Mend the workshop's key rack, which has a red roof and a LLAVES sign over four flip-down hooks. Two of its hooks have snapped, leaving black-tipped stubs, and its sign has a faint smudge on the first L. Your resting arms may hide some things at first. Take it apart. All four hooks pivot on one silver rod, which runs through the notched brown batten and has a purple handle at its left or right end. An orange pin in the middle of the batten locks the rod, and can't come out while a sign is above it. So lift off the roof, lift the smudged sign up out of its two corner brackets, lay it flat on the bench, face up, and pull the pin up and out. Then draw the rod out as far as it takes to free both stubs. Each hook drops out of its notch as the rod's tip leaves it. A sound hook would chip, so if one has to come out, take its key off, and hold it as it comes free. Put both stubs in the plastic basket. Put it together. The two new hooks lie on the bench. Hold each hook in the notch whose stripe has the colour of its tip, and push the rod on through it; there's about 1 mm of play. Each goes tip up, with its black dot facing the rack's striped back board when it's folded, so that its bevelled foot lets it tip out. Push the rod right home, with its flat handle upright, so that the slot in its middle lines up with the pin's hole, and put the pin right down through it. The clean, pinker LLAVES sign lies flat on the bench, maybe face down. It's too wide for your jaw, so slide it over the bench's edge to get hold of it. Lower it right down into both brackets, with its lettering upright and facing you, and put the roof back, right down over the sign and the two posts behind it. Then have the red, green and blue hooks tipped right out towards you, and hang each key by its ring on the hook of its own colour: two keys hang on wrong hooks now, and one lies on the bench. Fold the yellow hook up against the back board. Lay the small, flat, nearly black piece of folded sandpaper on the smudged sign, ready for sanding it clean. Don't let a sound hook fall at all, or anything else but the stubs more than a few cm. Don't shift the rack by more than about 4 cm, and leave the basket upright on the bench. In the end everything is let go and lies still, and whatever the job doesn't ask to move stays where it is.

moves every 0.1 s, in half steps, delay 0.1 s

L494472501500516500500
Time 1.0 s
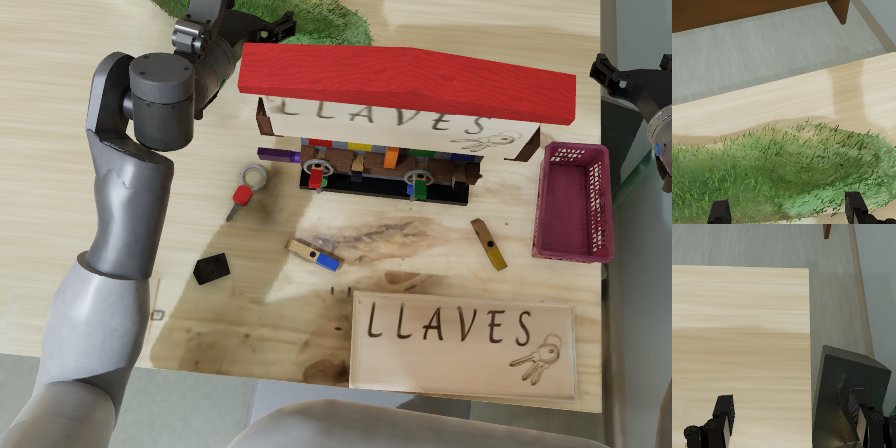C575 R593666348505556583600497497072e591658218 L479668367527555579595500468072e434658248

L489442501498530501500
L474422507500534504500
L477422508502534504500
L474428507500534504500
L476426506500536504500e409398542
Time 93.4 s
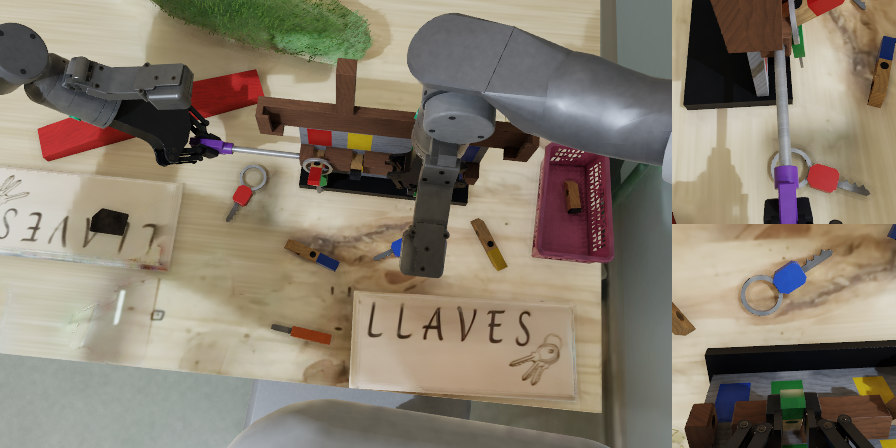C575 R527678309500600500401500511013e586573271 L463686326570571493490499401010e394609259

L490500498
L488500499
L486500499
L486500499
L486500499
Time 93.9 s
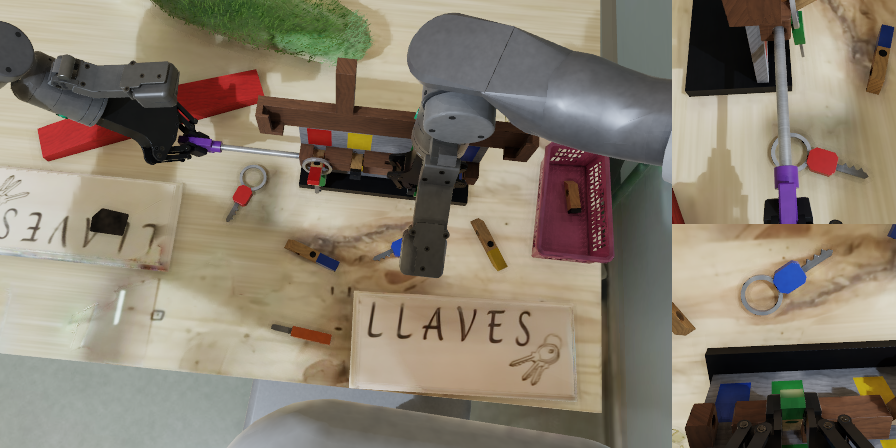C575 R527678309500600500401500511013e586573271 L459686326570571493490499401010e394608259

L487500498
L492500498e500490504
Le501490506
hold
hold
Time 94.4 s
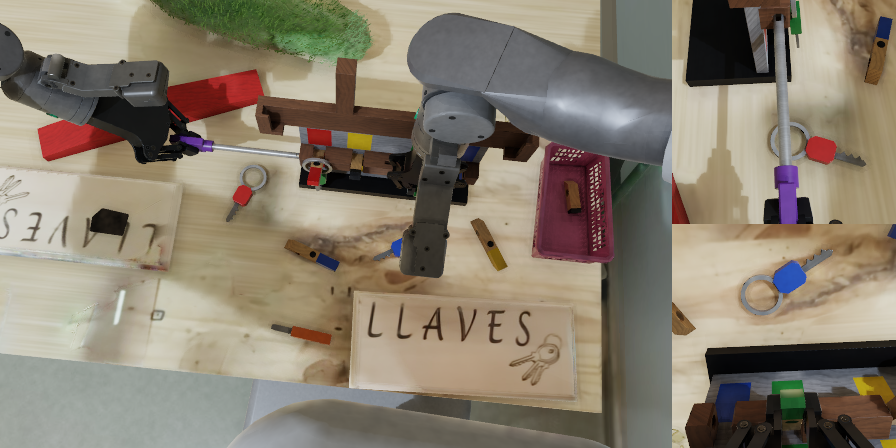C575 R527678309500600500401500511013e586573271 L457686326570571492490499400010e394607259

L503500496
L503500496
L503500496
L503500496
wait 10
R498498483
R495496466
R492494456
R492492456
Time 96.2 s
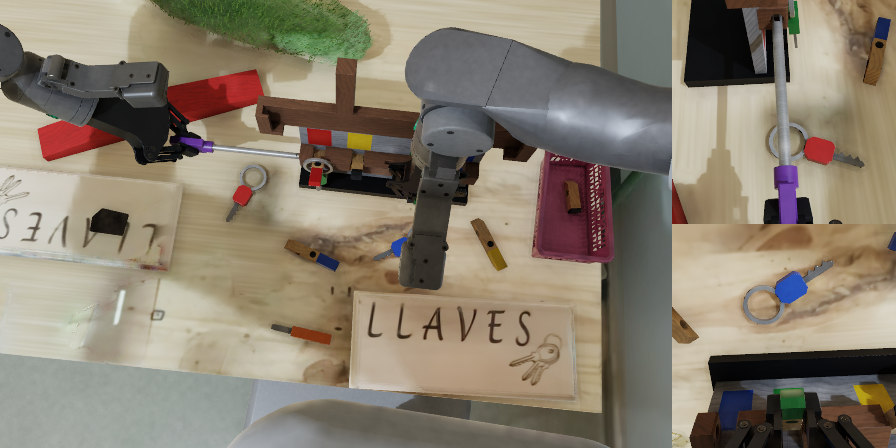C575 R527678304500600501401500511013e588572270 L458687326570571492490499401010e394607259

R495504448505484504490
R496516441511468508490
R499524430509464509490
R501524429509464509490
R502522436510464510490
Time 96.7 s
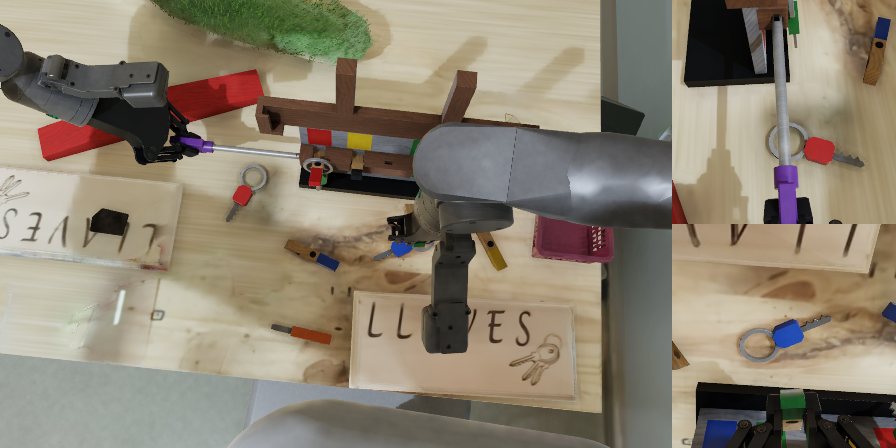C575 R526682291494599509401495486013e594571267 L458687326570571492490499401010e394607259

R502522440510464510490
R502522449509464509490
R502520453509464509490e538522486
R503520460509464509490e543528484
R503520462508464511490
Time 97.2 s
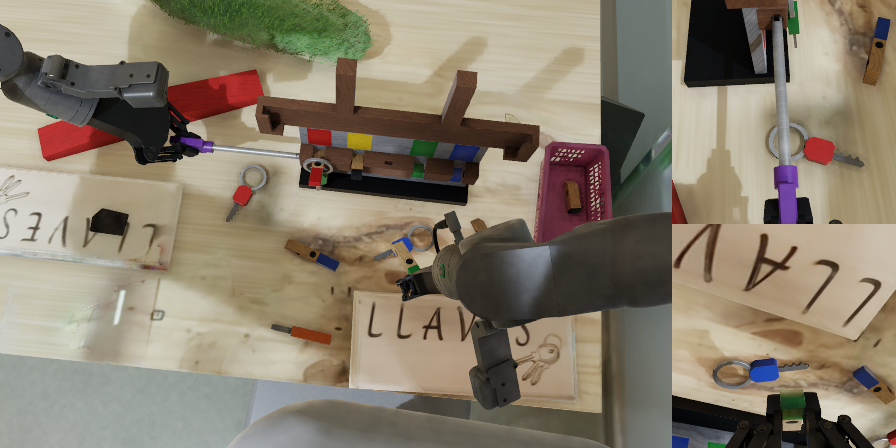C575 R527687281481597517412491453013e602573263 L458687326570571492490499401010e394607259

R504518469508464511490
R505518472507466510490
R507518478509466509490e545534474
R506516481509464509490e551542468
R503516480507466512490
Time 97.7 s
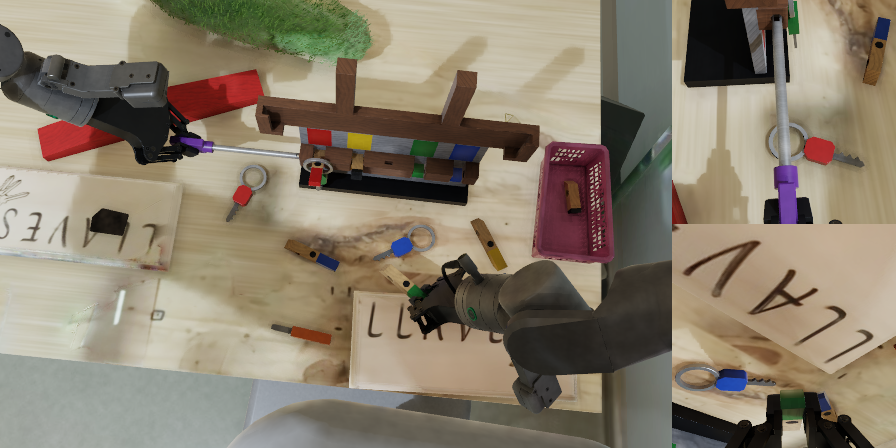C575 R528691276467593519434491426013e611578258 L458687326570571492490499401010e394607259

R503514485508466511490
R509516486509466509490
R507516492510466510490e538534466
R509516495510466510490e543542461
R507516492508470511490
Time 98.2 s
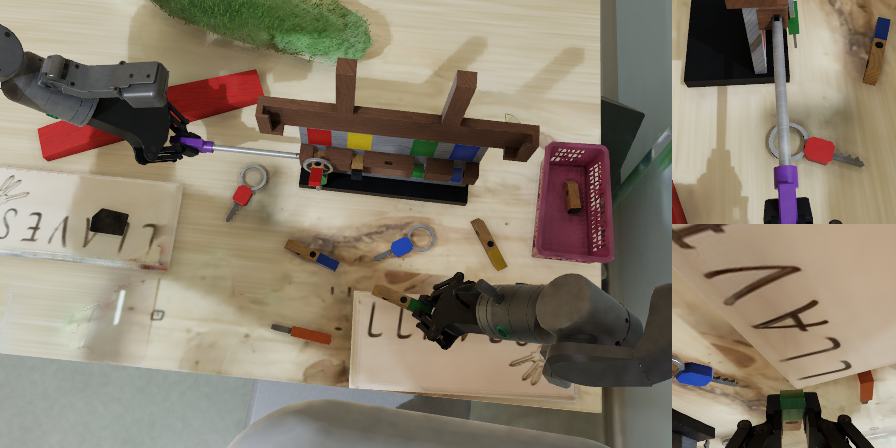C575 R529694274453587514463495407013e619584252 L458687326570571492490499401010e394607259

R505514493510468510490
R509516491511466508490e520522478
R509518495506482503490e521534475
R502518499
R499516498
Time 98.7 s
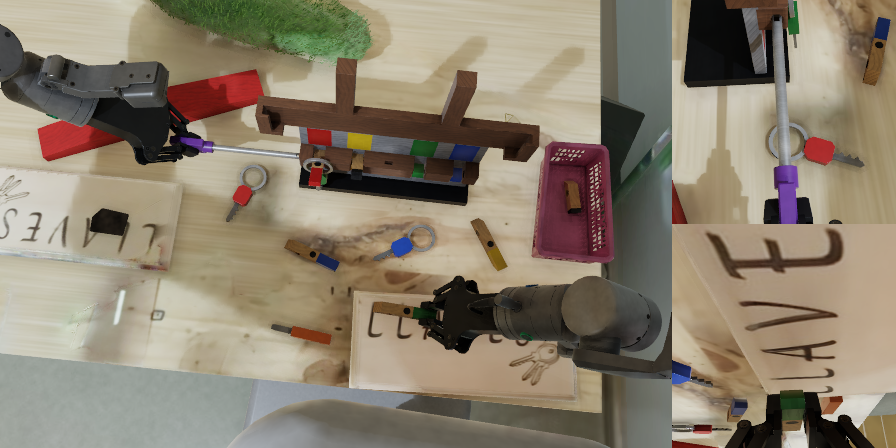C575 R530698272445583510483500401013e624590246 L458687326570571492490499401010e394607259

R498516501e510532488
R498510501e511534483
R499510498
R498512501
R500510500498500501524
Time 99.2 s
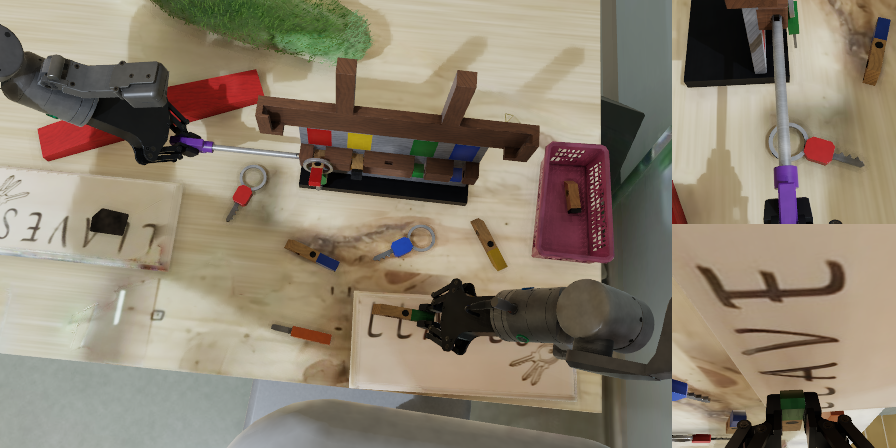C575 R530701272445583510483500401013e625595245 L458687326570571492490499401010e394607259

R497502499498500501524e503512494
R499500498500500500520e505510493
R500502496498500501505
R499502494
R500502496
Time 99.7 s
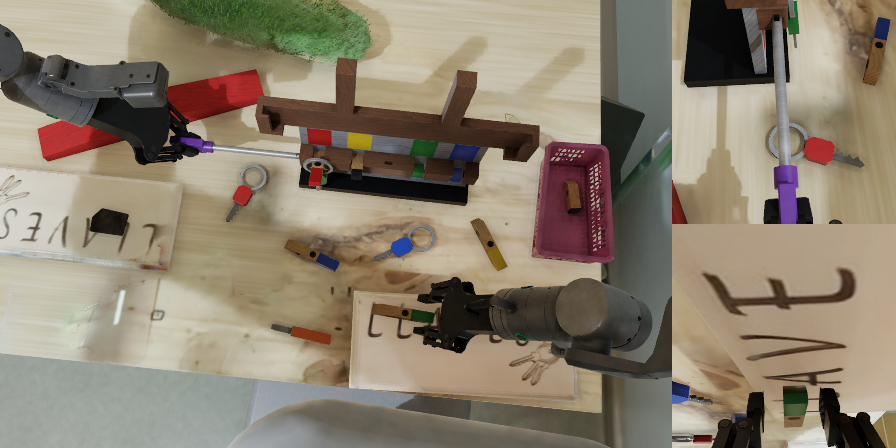C575 R529701273444582510483500401035e625596244 L458687326570571492490499401010e394607259

hold
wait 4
R501476497
R501452497
R489450522501516497500
R479464541497532495500
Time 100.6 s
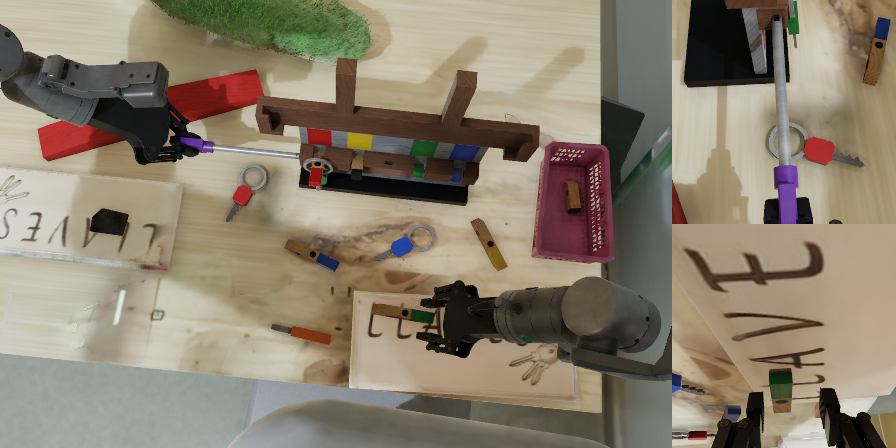C575 R530696273447584510478498402035e626595244 L458687326570571492490499401010e394607259

R470472541497534495500
R469474539497534495500
R468474538495534496500
R469474539495534496500
R471474543496536493500e472530529
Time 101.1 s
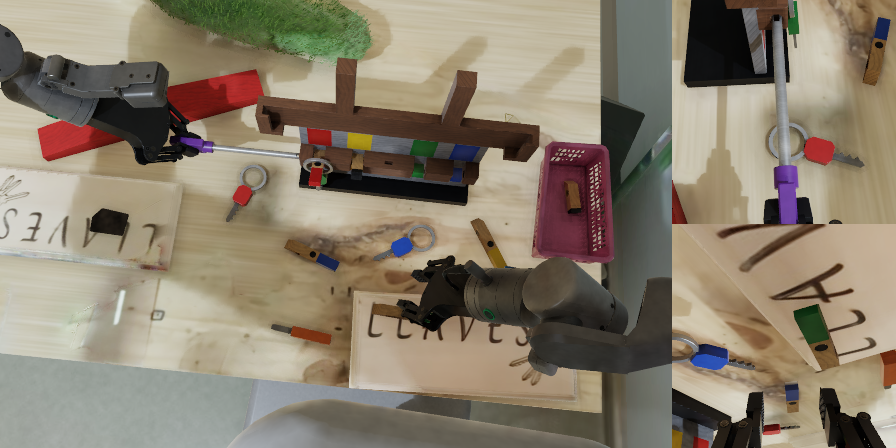C575 R524691281458588520447494415035e621598249 L458687326570571492490499401010e394607259

R472474545496536493500e467528531
R470474541496536497500
R474476544498536496500
R475476543497536495500
R474474544498536496500
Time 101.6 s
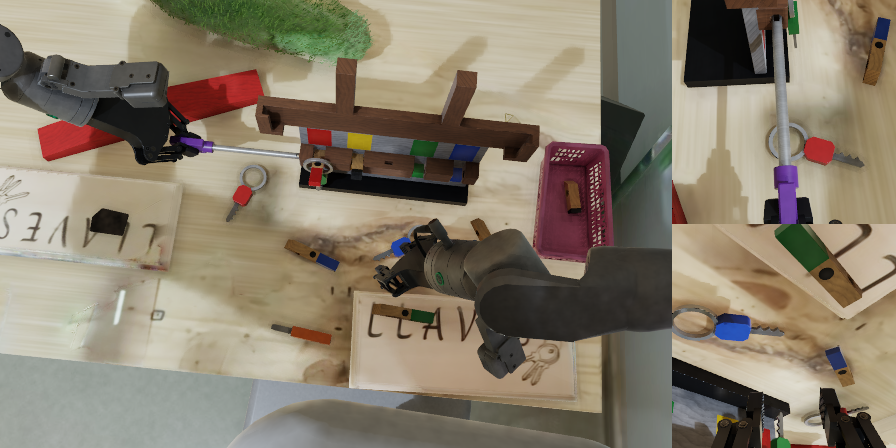C575 R518687290472592527422494438035e612603258 L458687326570571492490499401010e394607259

R474474545498538496500
R478474544498538496500
R478474544500538496500
R479474545500538496500
R478474544499538498500e445468534
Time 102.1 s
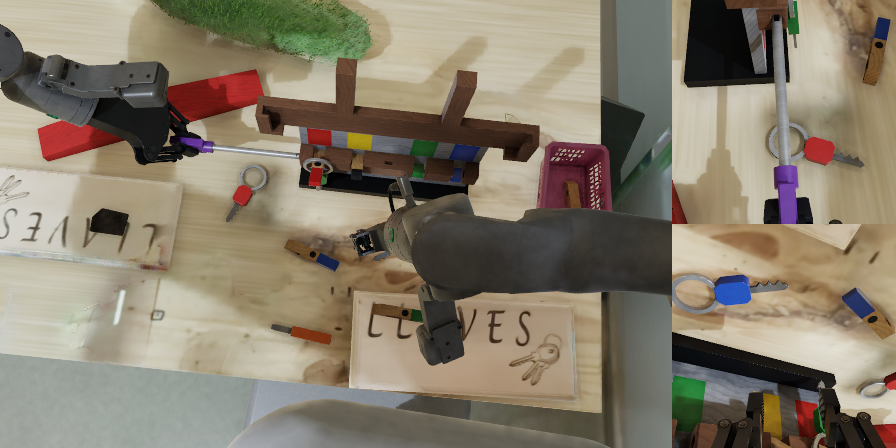C575 R513682299486594531406497467035e600603266 L458687326570571492490499401010e394607259

R481474544499540498500e445456534
R488474545502536495500
R488478536502530495500
R488482529501524497500e461464516
R493486520500514500500e474452511
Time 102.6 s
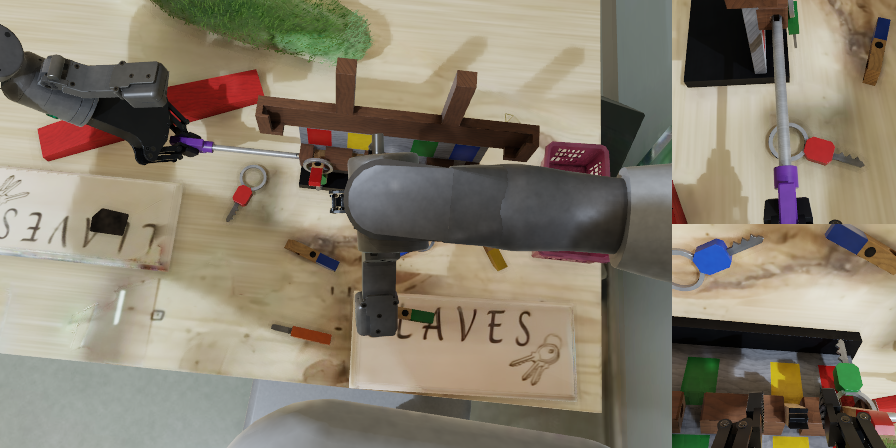C575 R509678306497595530400498496035e588597272 L458687326570571492490499401010e394607259

R499486523504510498500
R500488521504512498500
R495488516501514497500e472462508
R493486517500516500500e468452508
R497484524504514498500
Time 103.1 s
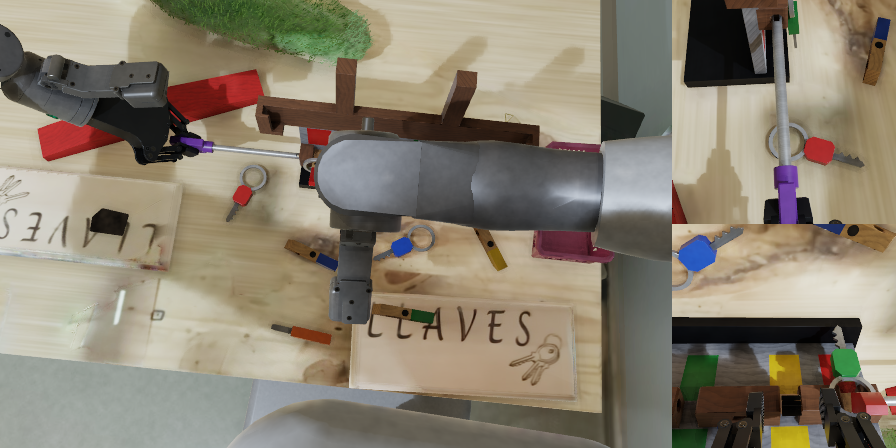C575 R507676309501595530400499506035e582590274 L458687326570571492490499401010e394607259

R500488521503512496500
R498492510502506499500e483478502
R499494507e491478500
R505494509
R502496504
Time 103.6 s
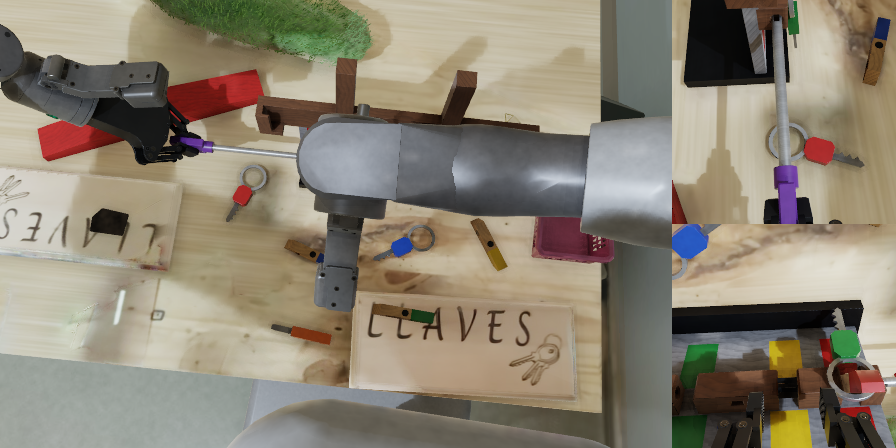C575 R507675311503595530401500511035e579585275 L458687326570571492490499401010e394607259

R499494503
R499494503
R499496503
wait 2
R501510506
R501522511
R504526512
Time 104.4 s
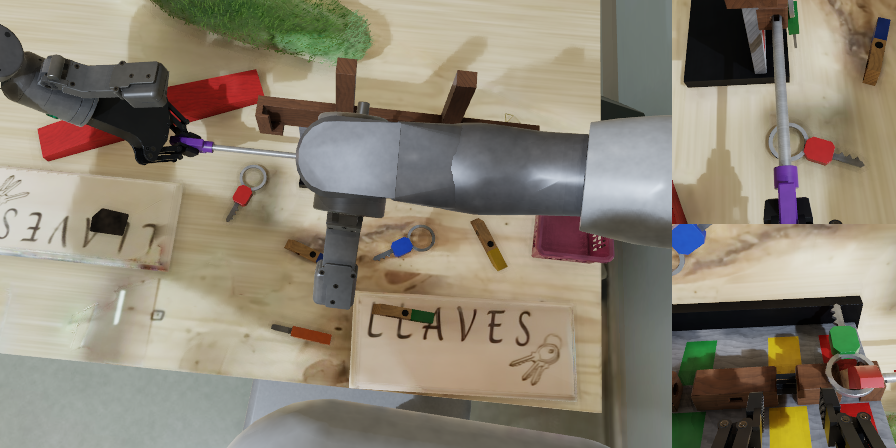C575 R507676313503595531401499511035e578585275 L458687326570571492490499401010e394607259

R503516505e485484501
R503514505e482478501
R504510512
R506514511
R502516508
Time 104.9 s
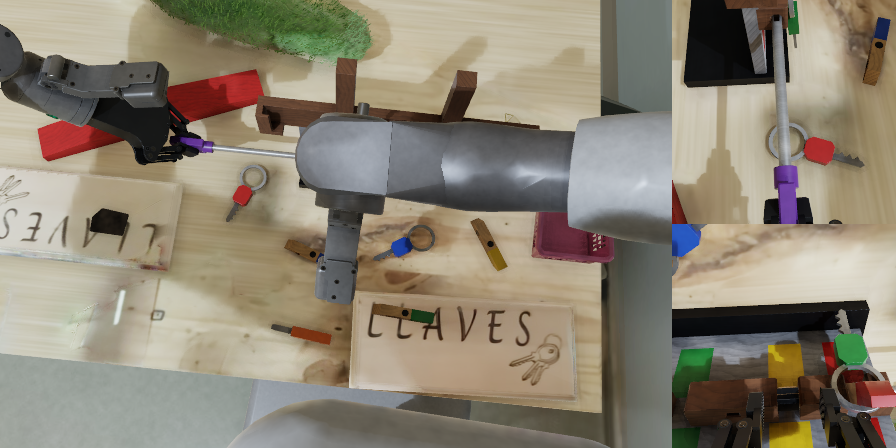C575 R507680314503595531401499511035e576584275 L458687326570571492490499401010e394607259

R504518507
R503514505
R502508504499500498471
R501504502499500498471
R502502499500500500481
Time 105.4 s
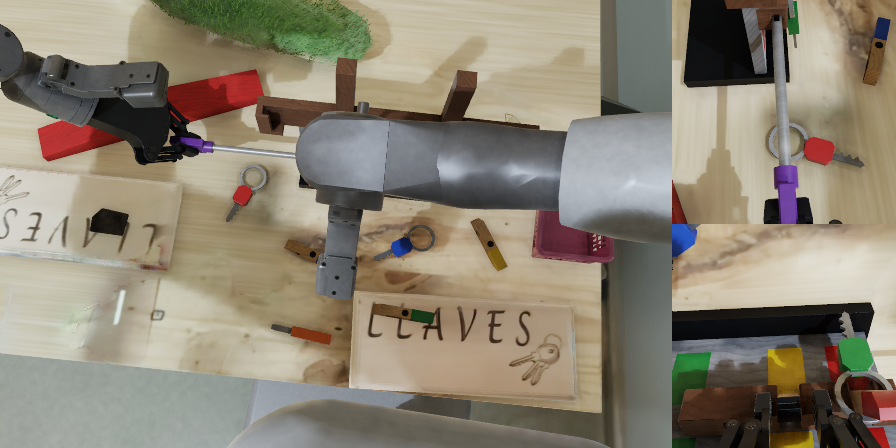C575 R508682316504595531401500511014e575585275 L458687326570571492490499401010e394607259

R502502499500500500494
R502502499500500500494
R502502499500500500494
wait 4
L480500504
L461500507
L448502510501500502491
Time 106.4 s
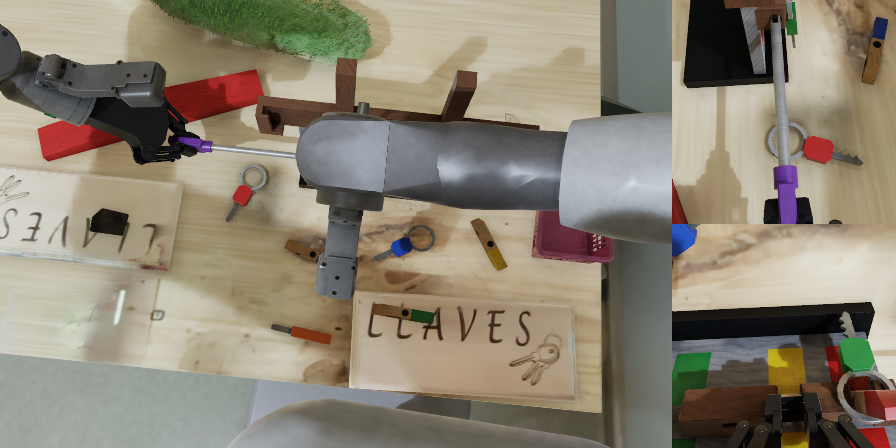C575 R508682315503595531401500511014e575585275 L455686326571570492489499401010e394607259

L453502509
L459502508
L473502505
L478502505
L477502503
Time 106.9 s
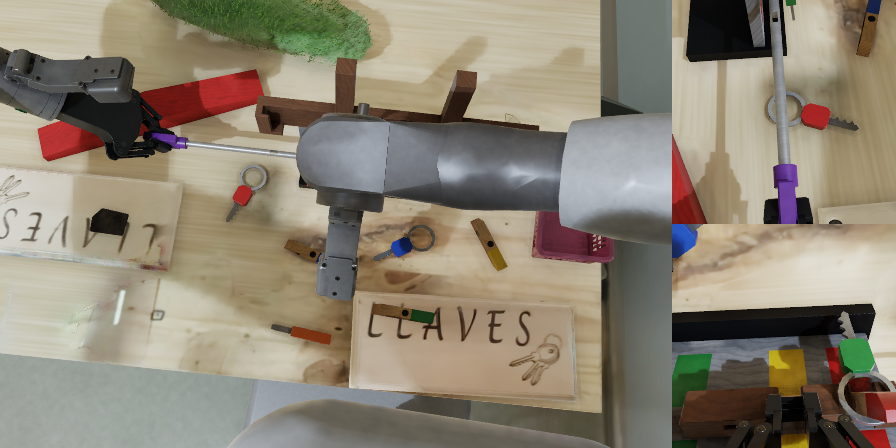C575 R508682315503595531401500511014e575585275 L448686327571570491488500401010e394607260

L475502504
L478502505e502488508
L478502505e503488510
L476502506
L477502503
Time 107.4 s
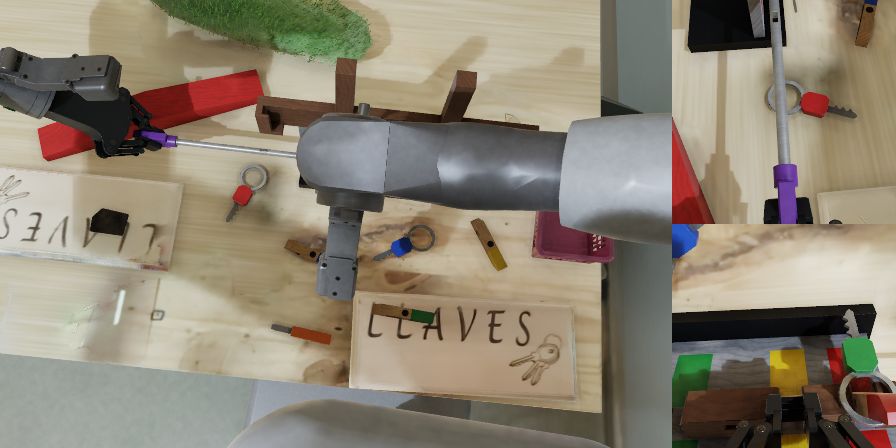C575 R508682315503595531401500511014e575585275 L444686328570570491488500401010e394606260

L488500502
L494500501
L495500503
L496500502
L496500502
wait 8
R496498484
R495496466
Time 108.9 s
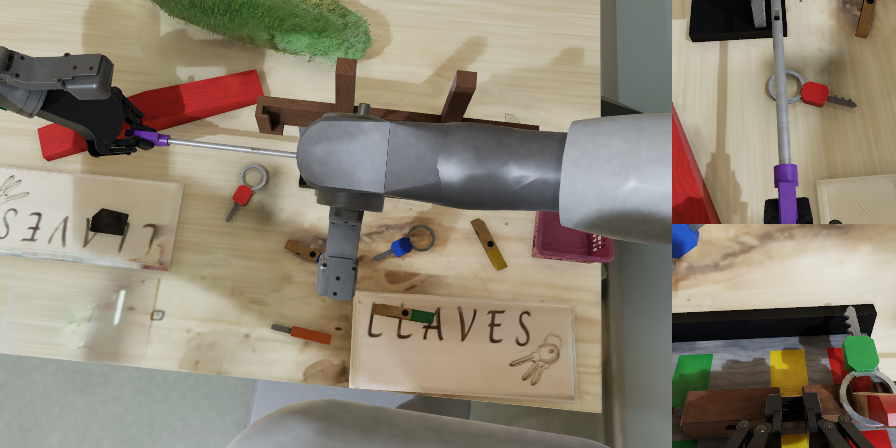C575 R508682315503595531401500512014e576585275 L443686328570571492489499401010e394605260

R494494455
R492494456
R521494459495498498490
R548494458489494497490e537468489
R566492462489494497490e548460483
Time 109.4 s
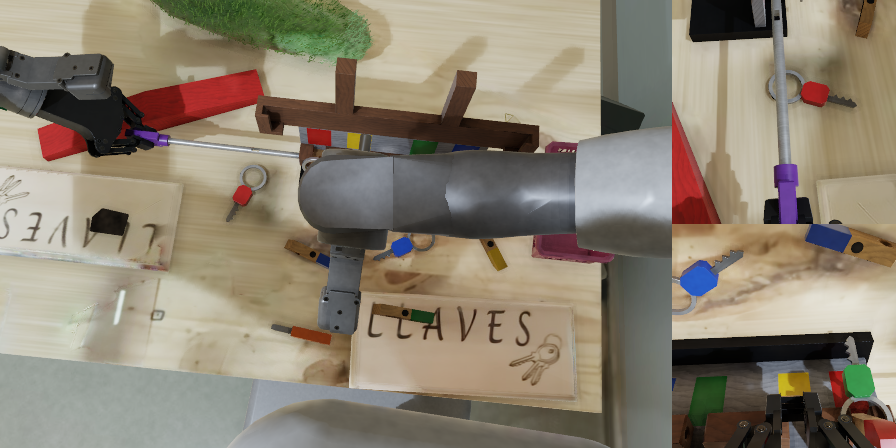C575 R511681304504596527401501510014e579583274 L443686328570571492489499401010e394605260

R542494477494496497490
R543496479494496497490
R554496469492494498490
R569496463489494497490
R542498477494496497490e521468484
